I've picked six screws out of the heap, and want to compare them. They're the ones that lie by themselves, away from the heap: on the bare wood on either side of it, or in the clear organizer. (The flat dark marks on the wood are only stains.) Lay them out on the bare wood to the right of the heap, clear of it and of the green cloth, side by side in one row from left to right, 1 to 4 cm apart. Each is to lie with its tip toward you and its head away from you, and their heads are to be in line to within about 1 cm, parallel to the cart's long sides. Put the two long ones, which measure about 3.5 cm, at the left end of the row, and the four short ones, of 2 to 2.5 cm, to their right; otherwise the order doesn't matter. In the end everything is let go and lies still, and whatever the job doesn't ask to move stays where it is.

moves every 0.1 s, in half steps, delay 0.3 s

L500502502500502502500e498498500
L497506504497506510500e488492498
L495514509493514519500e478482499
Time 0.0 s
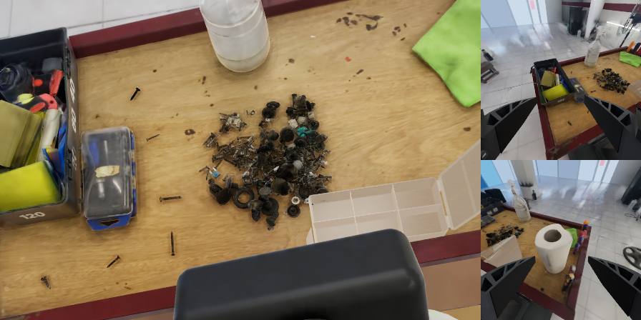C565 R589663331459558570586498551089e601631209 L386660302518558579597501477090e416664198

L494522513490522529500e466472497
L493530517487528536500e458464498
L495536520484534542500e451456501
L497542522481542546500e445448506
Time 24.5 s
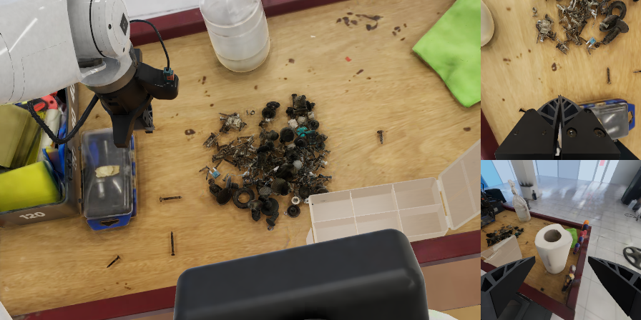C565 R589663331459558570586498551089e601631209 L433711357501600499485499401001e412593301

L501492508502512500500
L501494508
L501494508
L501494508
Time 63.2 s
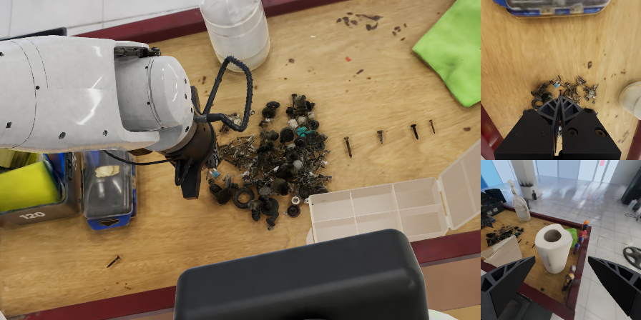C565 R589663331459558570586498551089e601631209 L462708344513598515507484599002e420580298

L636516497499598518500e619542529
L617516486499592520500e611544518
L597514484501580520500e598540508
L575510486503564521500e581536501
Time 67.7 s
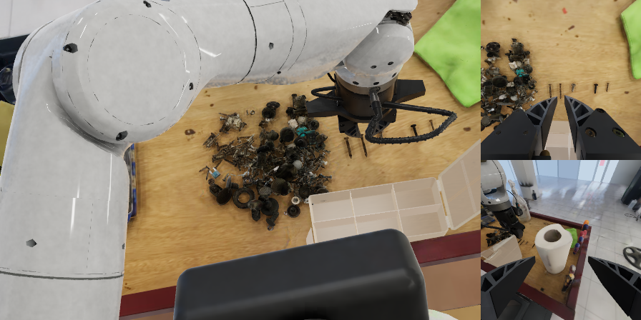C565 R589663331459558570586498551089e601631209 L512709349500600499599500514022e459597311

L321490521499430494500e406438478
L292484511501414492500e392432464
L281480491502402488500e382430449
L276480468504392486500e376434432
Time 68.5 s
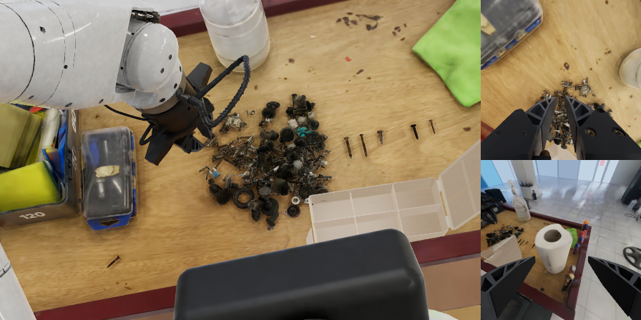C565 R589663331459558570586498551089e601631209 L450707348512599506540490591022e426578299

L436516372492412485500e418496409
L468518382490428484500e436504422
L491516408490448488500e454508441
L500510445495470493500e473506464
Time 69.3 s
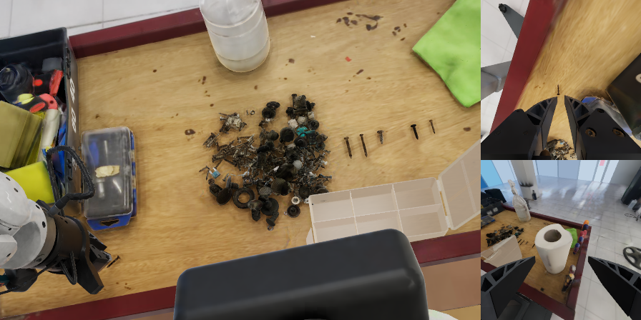C565 R589663331459558570586498551089e601631209 L419711309515598513437500577022e397574271

hold
L501506496500502500500
L501514492500504500500
L501522494
L500526498
L500526500
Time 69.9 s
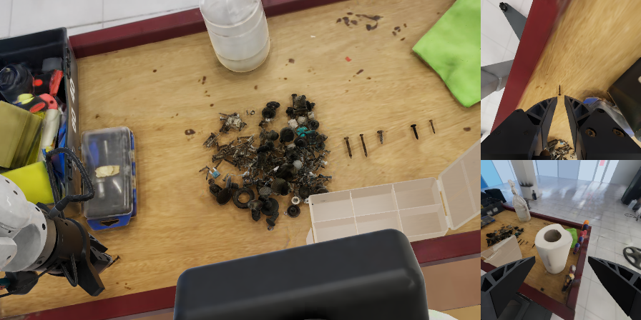C565 R589663331459558570586498551089e601631209 L419712309516598513437500577022e396574271

L500524500
L500518500
L500514502
L500508502
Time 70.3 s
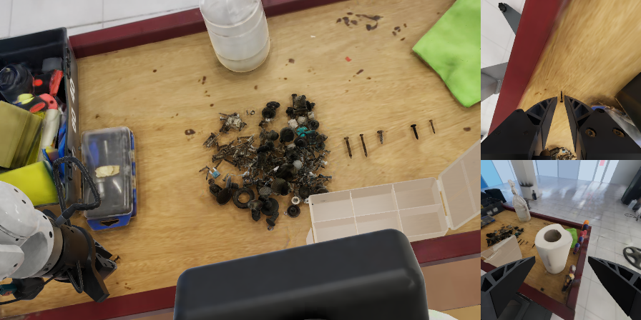C565 R589663331459558570586498551089e601631209 L419717308516598513437500578022e395577273

L500504502
hold
L498504502
L498504500500502500494
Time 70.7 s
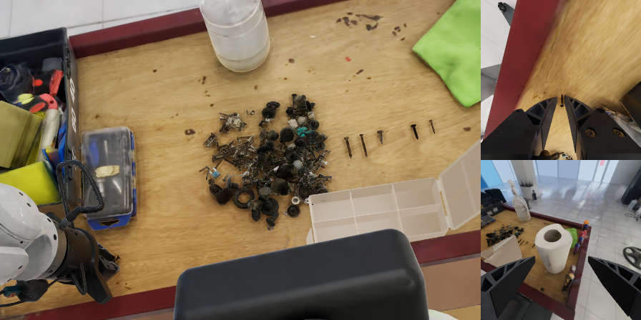C565 R589663331459558570586498551089e601631209 L419719308516598513437500578022e394580275

L498502500500500500494
L498498502500500500489
L498498502500500500490
L498500500500500500492
L498500500500500500494
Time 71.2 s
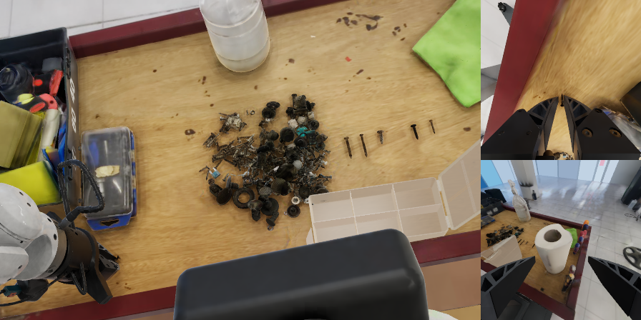C565 R589663331459558570586498551089e601631209 L420719308516598512437501578017e394580275

L498500500500500500495
hold
hold
hold
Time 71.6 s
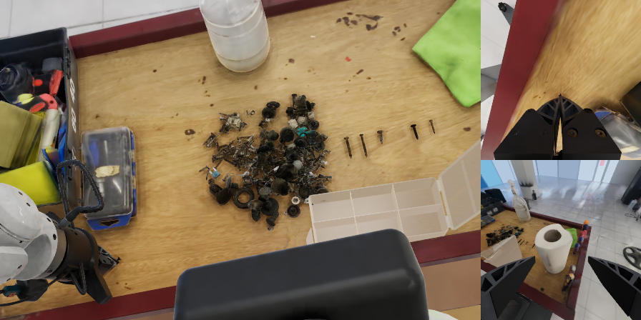C565 R589663331459558570586498551089e601631209 L420719308516598512437501578002e394579274

hold
L500488500500500500504
L500476500
L502470502
L500468502
L500468500
L500474500
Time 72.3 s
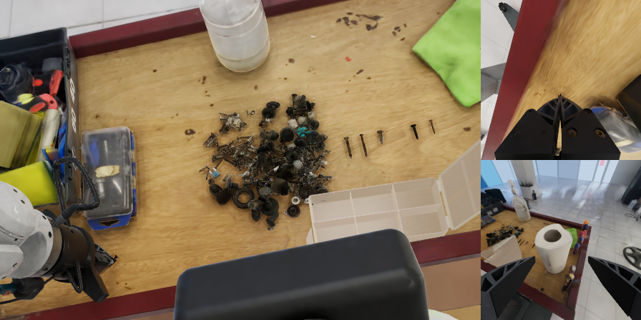C565 R589663331459558570586498551089e601631209 L419716308517598513437501578002e395577273

L500488500493454495500
L500496498485408490500
L506498501484392486500
L508498503484392484500
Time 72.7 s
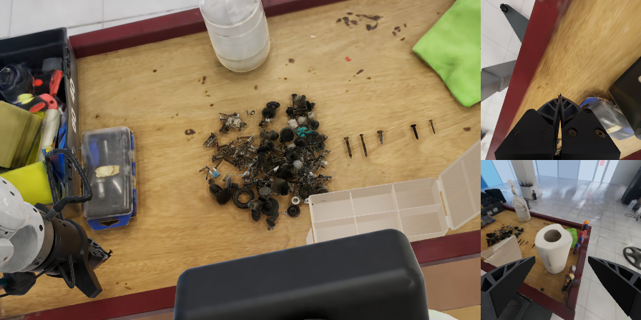C565 R589663331459558570586498551089e601631209 L419711308516598513432502574002e396574269

L508500501482392483500
L506500501482392485500
L504498503484392486500
L504498501482392485500
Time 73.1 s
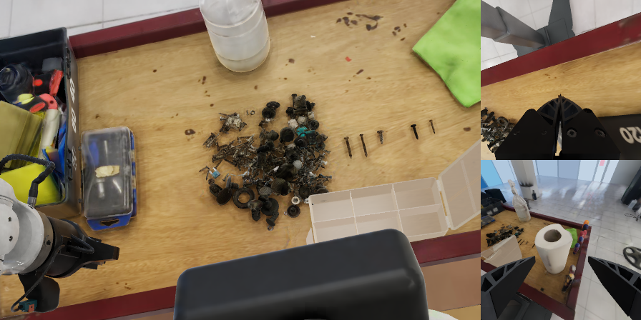C565 R589663331459558570586498551089e601631209 L419711308516598512401515504002e391577263

L504498499482392485500
L506498501482392485500
L506498499482392483500
L508498499484394484500
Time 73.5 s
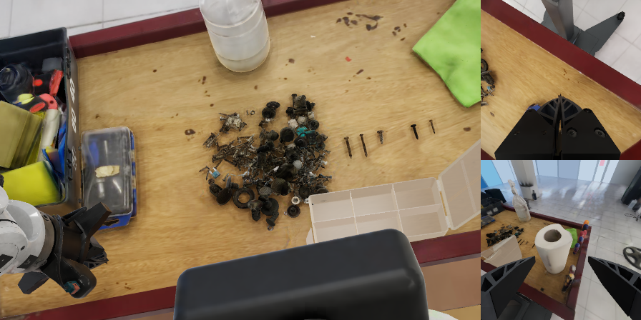C565 R589663331459558570586498551089e601631209 L419711308515598512432519429002e387581259

L508498501491440491500
L510498501499486494500
L506498501
hold
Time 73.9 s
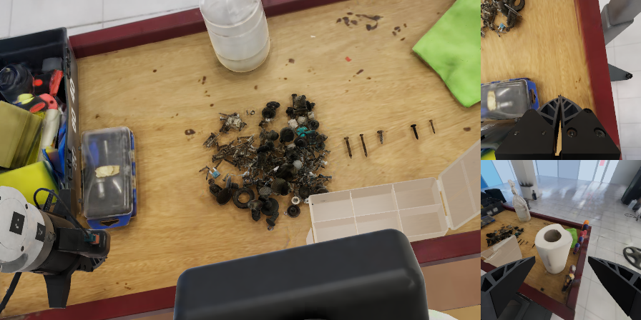C565 R589663331459558570586498551089e601631209 L418711308515598512500513401002e382587253

hold
hold
L501494506500502500500e505494509
L504480529502508502500e516476529
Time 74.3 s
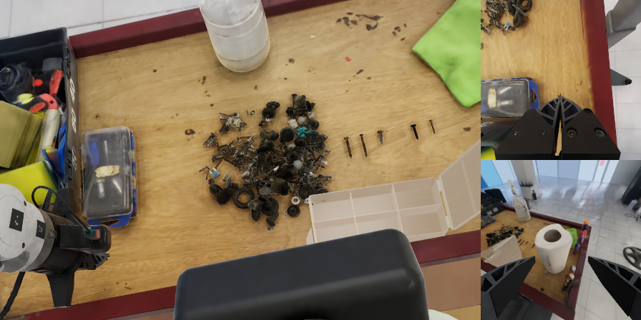C565 R589663331459558570586498551089e601631209 L419710308516598513504513401002e382587252

L512462558503516505500e533456555
L535450580505526505500e551444580
L572448589504534501500e569444597
L617454583503542496500e584452607
L652466564499544492500e590468608
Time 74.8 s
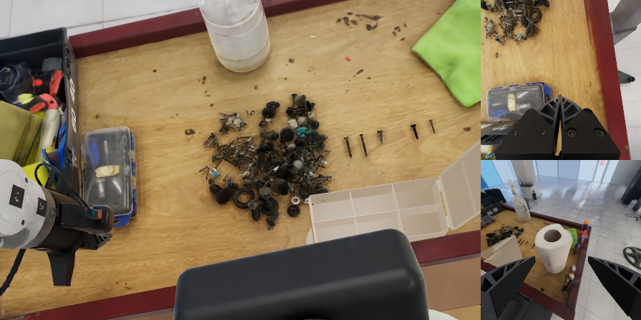C565 R589663331459558570586498551089e601631209 L422705316517598514496515401002e387582259

L669478536496542487500e587482595
L650488513496536487500e574494575
L599496500495524491500e548500547
L541500498498510498500e521502521
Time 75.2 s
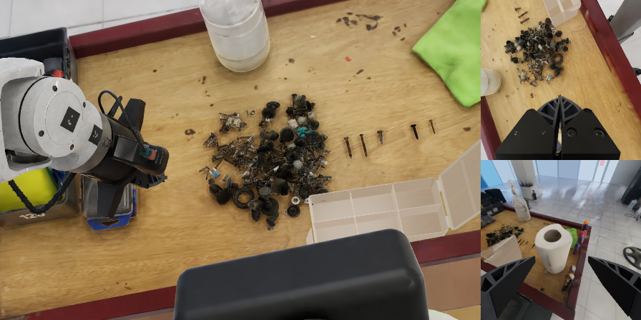C565 R589663331459558570586498551089e601631209 L447695332526596510471518406001e401574278

L508502499
hold
hold
hold
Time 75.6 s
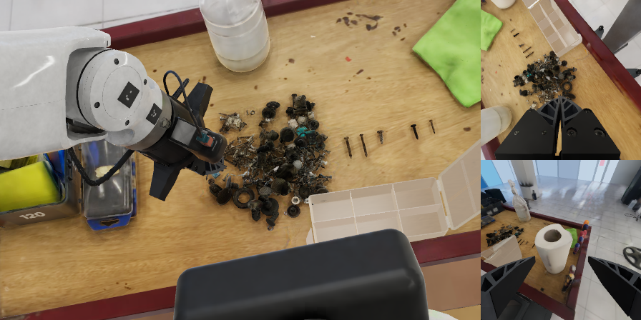C565 R589663331459558570586498551089e601631209 L464694333532595504459518411001e410573286

L501504504499506504500e507504509
L505516521502520512500e528510530
L516528543506538525500e557520557
L540540558509556534500e584536577
L577548568511566538500e607556588
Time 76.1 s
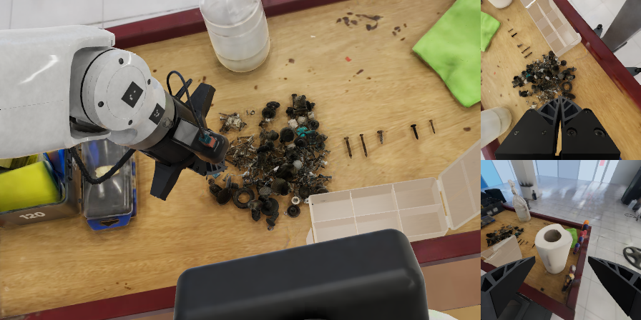C565 R589663331459558570586498551089e601631209 L464695334529596503455517412001e412574289

L620552566513570536500e623574586
L662552554514568528500e633590574
L691546535515562520500e634598553
L700538513514552512500e626596534
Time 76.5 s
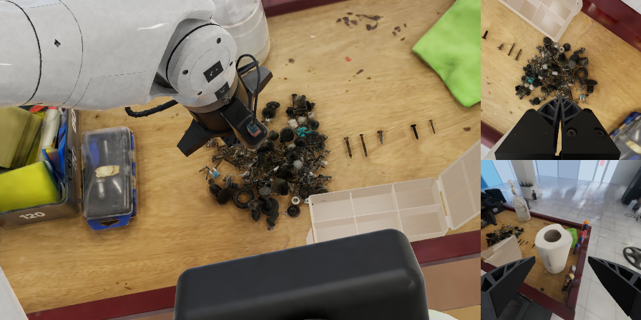C565 R589663331459558570586498551089e601631209 L474702347506600504421507439001e429582302

L688526488513540506500e611586516
L648516479510528501500e585566502
L592510481504516499500e551542497
L536506491e520518499
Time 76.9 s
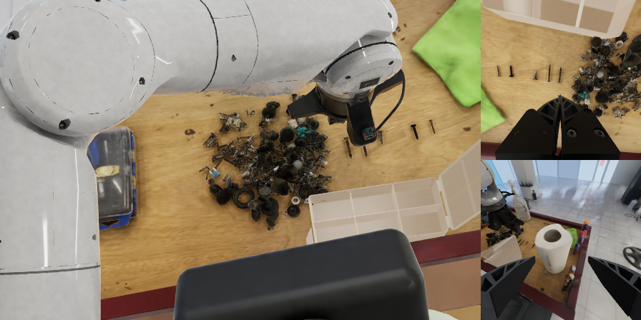C565 R589663331459558570586498551089e601631209 L509709355495598517403499476001e453599312

L506502499
hold
hold
hold
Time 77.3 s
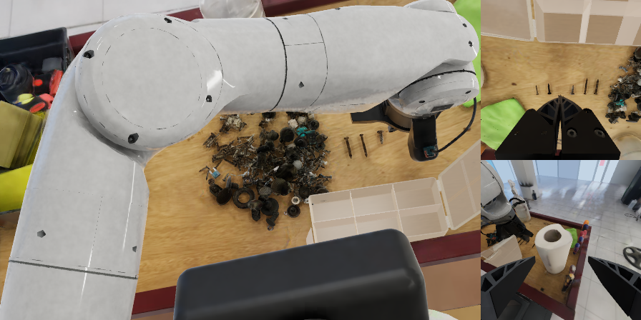C565 R589663331459558570586498551089e601631209 L525711352497598521401500486001e463607312

L500512500
L500524500
L500532498
L498532500
L498528500e519502495
L498520500e519496495
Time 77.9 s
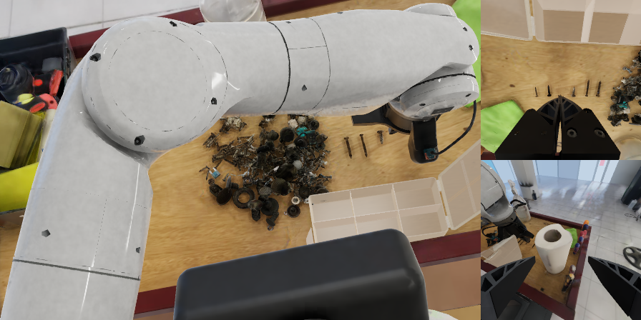C565 R589663331459558570586498551089e601631209 L525713352497598521401500486001e464608312

L497510504
L499506504
L500504502
L500504502500500500514
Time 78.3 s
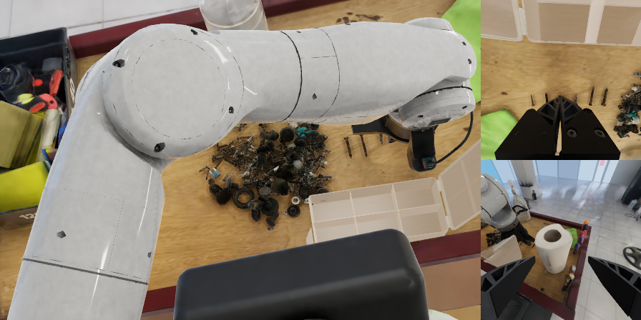C565 R589663331459558570586498551089e601631209 L525718351497598520401500486001e466609312

L498502502500500500512
L498502500500500500508
hold
hold
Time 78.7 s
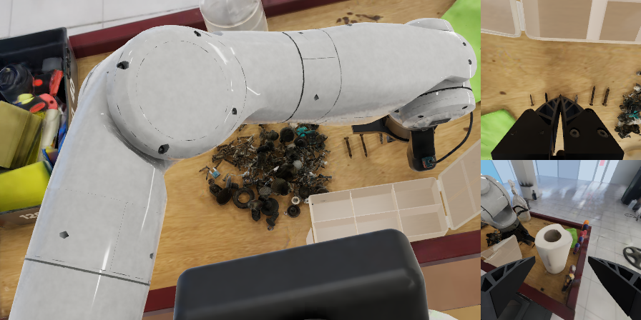C565 R589663331459558570586498551089e601631209 L525719352497598521401500486008e467610312

hold
L500488500500500500511
L500476500500500500511
L500468502500500500506e503470496
L500466502e503470494
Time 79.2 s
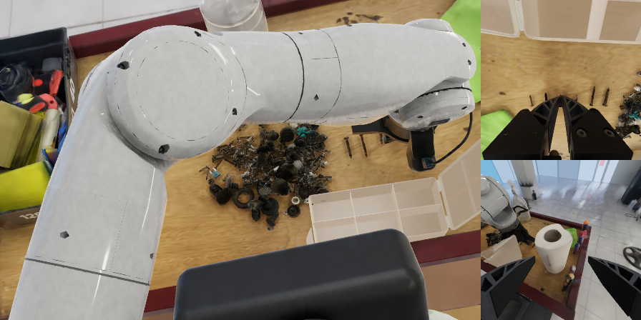C565 R589663331459558570586498551089e601631209 L525719352497598521401500486014e467609312

L499466506
L500474502
L500474502
L498472500
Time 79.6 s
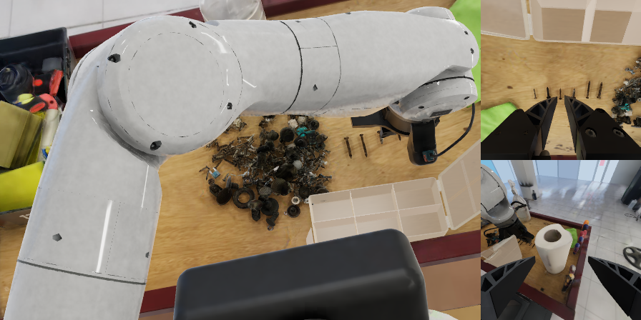C565 R589663331459558570586498551089e601631209 L525713352497598521401500486022e466605311

L500468500
L500466502
L500466502
L500474502
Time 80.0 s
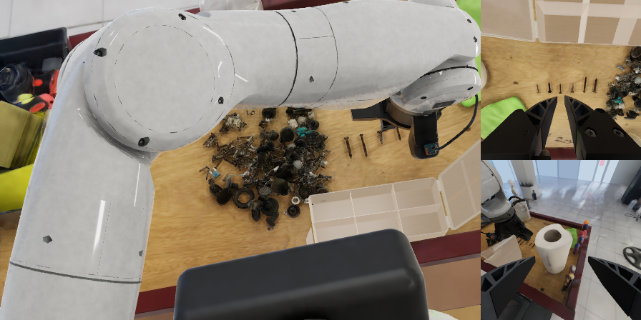C565 R589663331459558570586498551089e601631209 L525708352497598521401500486022e466602311

L500486500
L500496498
hold
hold
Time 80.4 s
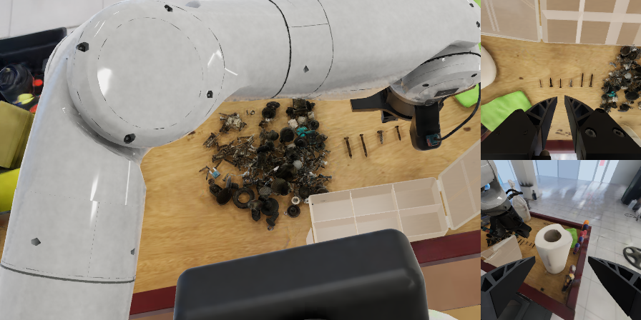C565 R589663331459558570586498551089e601631209 L525703352497598521401500486022e465598310

hold
hold
hold
hold
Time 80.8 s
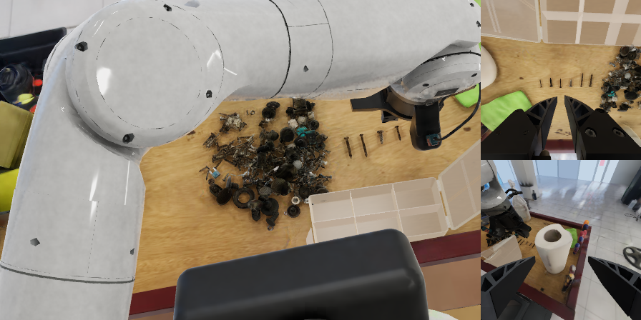C565 R589663331459558570586498551089e601631209 L525703352497598521401500486022e464598310

hold
hold
hold
hold
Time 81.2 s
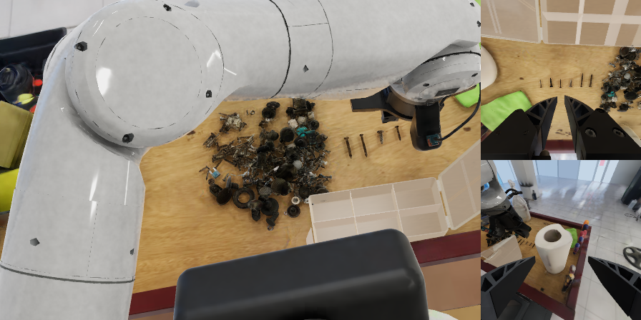C565 R589663331459558570586498551089e601631209 L525703352497598521401500486022e464598310

hold
hold
hold
hold
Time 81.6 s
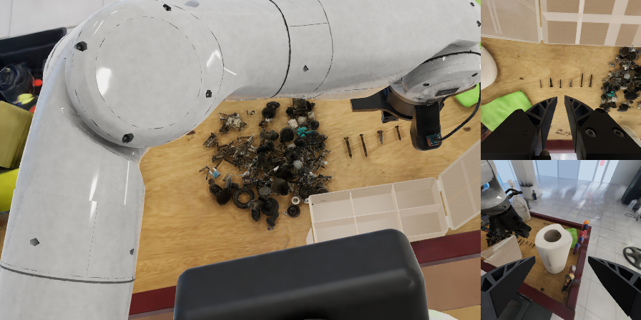C565 R589663331459558570586498551089e601631209 L525703352497598521401500486022e464598310

done
